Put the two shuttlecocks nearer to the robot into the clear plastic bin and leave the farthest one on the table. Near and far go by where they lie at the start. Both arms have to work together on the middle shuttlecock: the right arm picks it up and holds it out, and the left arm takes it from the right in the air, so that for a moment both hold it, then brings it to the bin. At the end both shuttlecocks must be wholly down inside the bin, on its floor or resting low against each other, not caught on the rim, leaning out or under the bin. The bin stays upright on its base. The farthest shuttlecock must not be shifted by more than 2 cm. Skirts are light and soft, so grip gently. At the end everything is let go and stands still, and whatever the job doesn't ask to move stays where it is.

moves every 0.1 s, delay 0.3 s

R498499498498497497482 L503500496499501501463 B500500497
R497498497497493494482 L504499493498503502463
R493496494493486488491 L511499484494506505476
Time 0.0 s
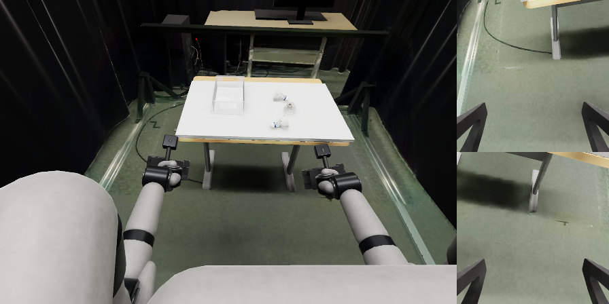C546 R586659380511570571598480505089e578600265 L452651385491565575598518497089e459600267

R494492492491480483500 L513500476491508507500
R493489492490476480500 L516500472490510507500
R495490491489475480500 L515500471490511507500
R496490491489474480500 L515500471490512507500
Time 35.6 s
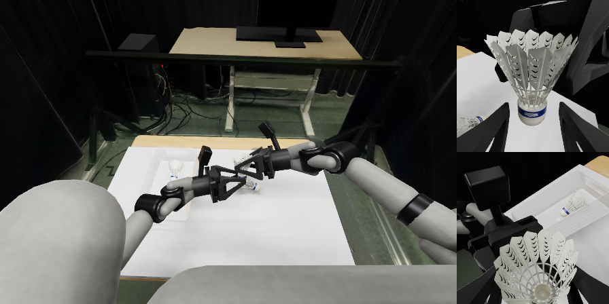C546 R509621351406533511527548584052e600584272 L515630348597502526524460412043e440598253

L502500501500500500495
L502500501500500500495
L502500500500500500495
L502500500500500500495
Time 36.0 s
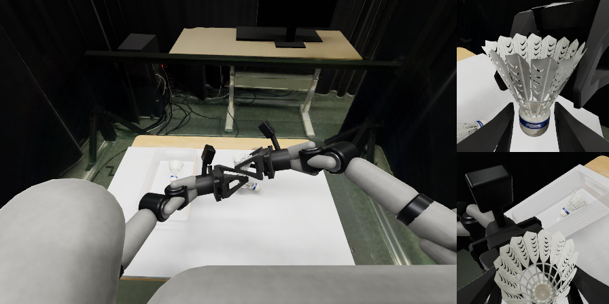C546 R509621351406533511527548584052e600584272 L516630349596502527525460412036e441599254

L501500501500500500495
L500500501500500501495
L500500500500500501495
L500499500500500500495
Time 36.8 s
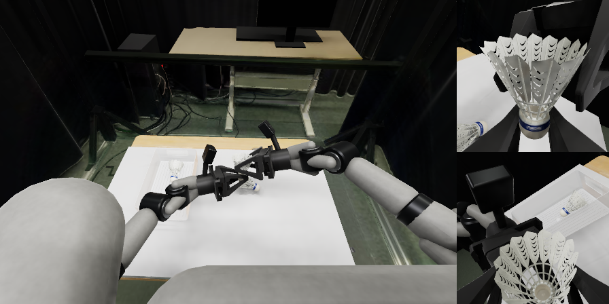C546 R509621351406533511527548584052e600584272 L517630349596503526525460412023e441599255

hold
hold
hold
R500500500500500500532
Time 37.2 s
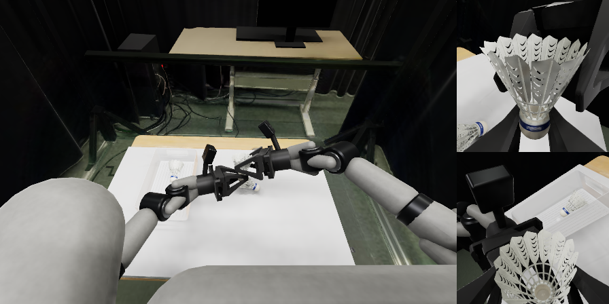C546 R509621351406533511527548584052e600584272 L517630349596503526525460412023e441599255

R500500500500500500532
R500500500500500500520
hold
hold
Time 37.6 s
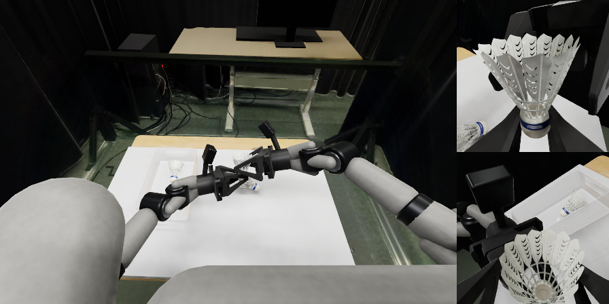C546 R509621351406533511527548584080e600584272 L517630349596503527525460412021e441599255

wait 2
R508497499
R516495498
R530491498 L491500498
R539491495 L483500496
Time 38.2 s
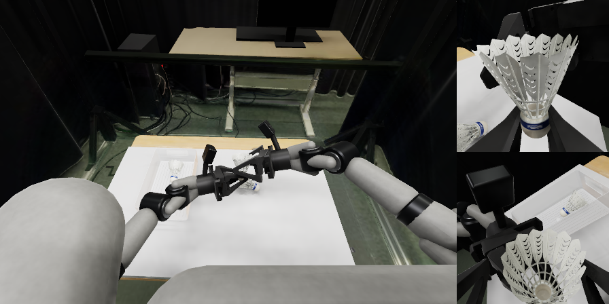C546 R509621351406532511526548584083e601583271 L517630349596503527525460412021e441599254

R538492493 L463500494502501509500
R533493493 L448501494503501517500
R522496494 L445503499505503525500
R515498496 L452506503505504529500
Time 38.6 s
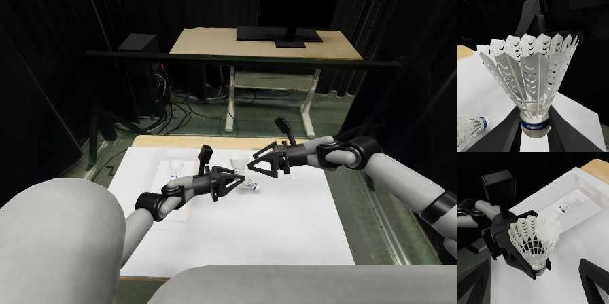C546 R522616350406533512527547584083e607579268 L511630348596507526527462411021e436595254

R506499496 L458504506505506532500
R502501497 L458502507505507531500
R500501498 L457501509505508531500
R500501498 L458502507503509531500
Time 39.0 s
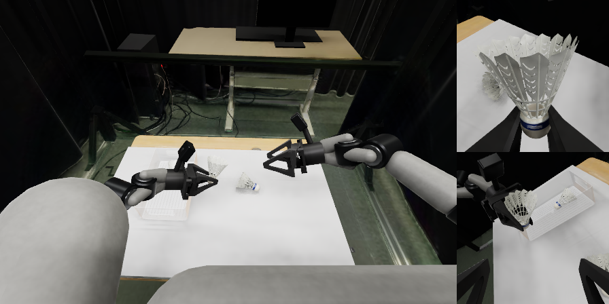C546 R529614349406533511527547584083e611576266 L493632347591536523532476408021e425585254

R500500498 L461502505501511530500
R500500498 L460500507501512529500
L459500508500513529500
L456502508499513529500
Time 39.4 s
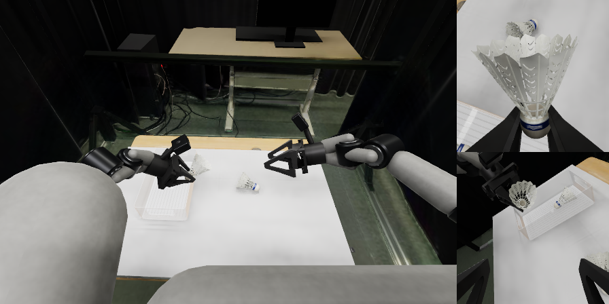C546 R529614349406533511527548584083e611576266 L474634350565574515526497403021e418571260

L456510508498513528500
L459518509497513527500
L477538506497510517500
L493552504498506508500
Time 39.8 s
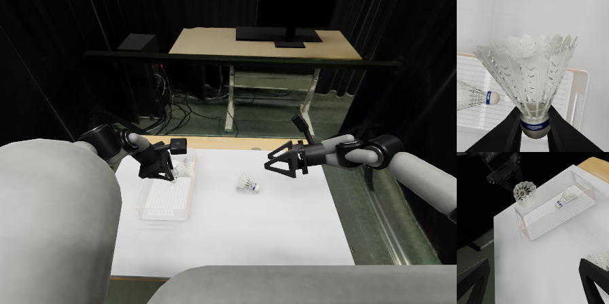C546 R529614349406533511527548584083e611576266 L456636353531595505507503400021e419564266

L502554499498502502500
L507549497
L507534499
L505524500
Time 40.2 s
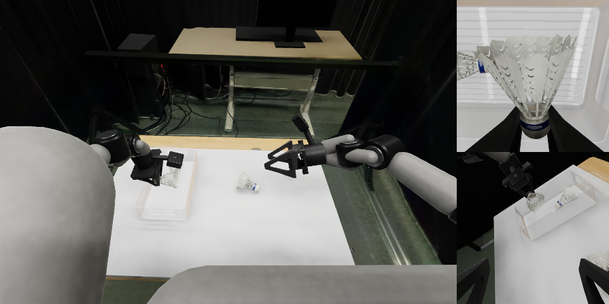C546 R529614349406533511527548584083e611576266 L448653355513599500498501400021e424568272

L505515500
L503511500
L503506500500501499523
L502503499500501500523
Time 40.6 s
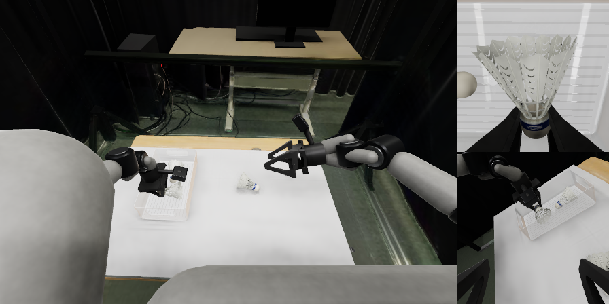C546 R529614349406533511527548584083e611576266 L449663355514599500498500400021e428574273

L502501500500501500514
L502502500
L502501500
L502501500
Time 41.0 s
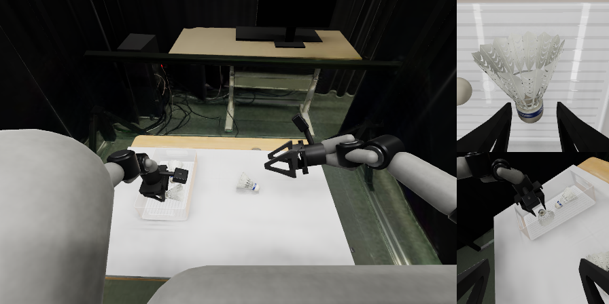C546 R529614349406533511527548584083e611576266 L449665355514599500497500400043e429575274

L502501499
L501493499
L501484499
L499466500
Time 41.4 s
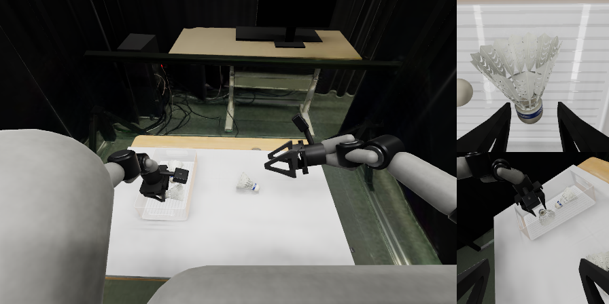C546 R529614349406533511527548584083e611576266 L449665355514599500497500400043e428574273

L496454499
L495446501e481474492
L494446502e483475493
L496462500
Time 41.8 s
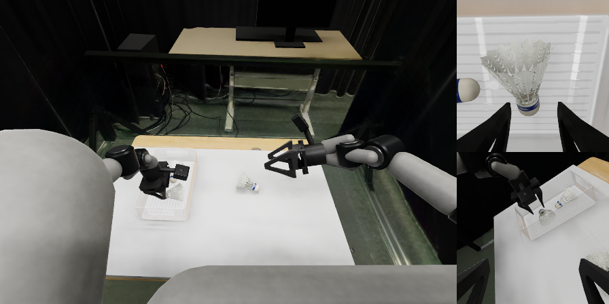C546 R529614349406533511527548584083e611576266 L451655354516599499496500400043e425571272

L495477498
L498488498
L499494498
L498496499
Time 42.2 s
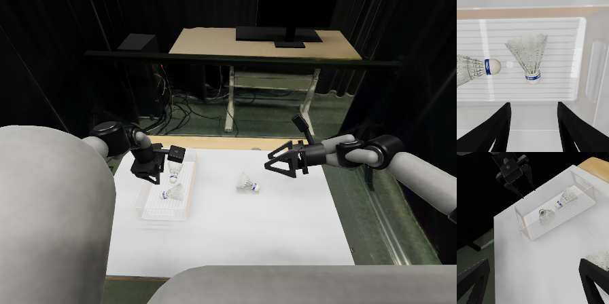C546 R529614349406533511527548584083e611576266 L450640355515599500496501400043e421564270

L499497499
L499497499
L499497500
L499498500
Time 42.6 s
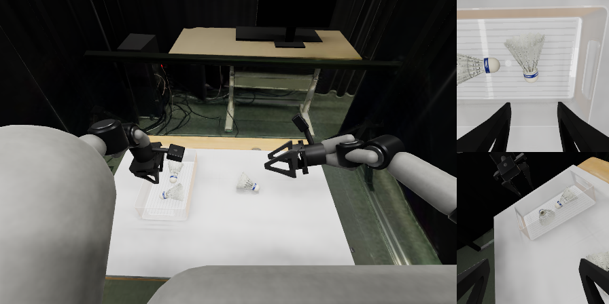C546 R529614349406533511527548584083e611576266 L450639354515599499496500400043e420562270

hold
hold
hold
hold
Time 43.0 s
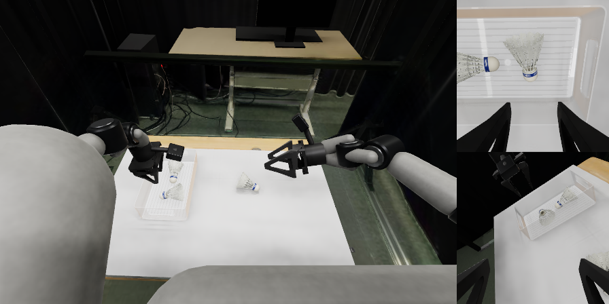C546 R529614349406533511527548584083e611576266 L450638354515599499496500400043e420562270

hold
hold
hold
hold
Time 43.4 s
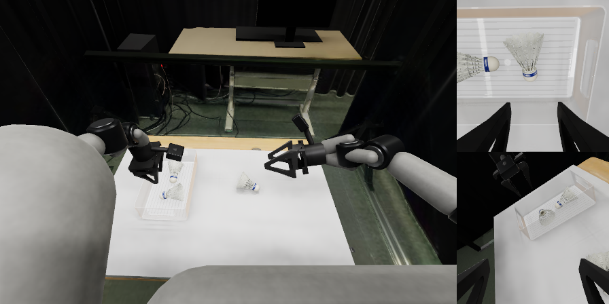C546 R529614349406533511527548584083e611576266 L450638354515599499496500400043e420562270

hold
hold
hold
hold
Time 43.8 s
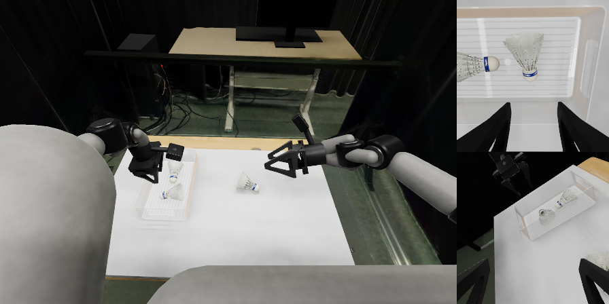C546 R529614349406533511527548584083e611576266 L450638354515599499496500400043e420562270

hold
hold
hold
hold
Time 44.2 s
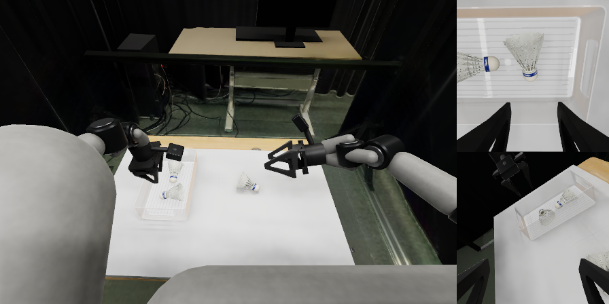C546 R529614349406533511527548584083e611576266 L450638354515599499496500400043e420562270

done
